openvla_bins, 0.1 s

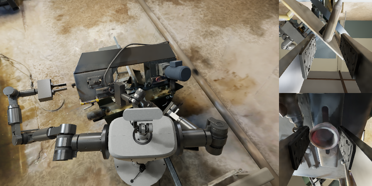R -226 -27 1243, -62 -27 74, 2 94 35, 37. L -563 -47 1171, 92 -20 35, -35 -81 47, 32. Camera 1875, 0 -48 -88

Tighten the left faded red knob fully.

128 128 128 126 127 130 62 128 128 128 128 128 128 82
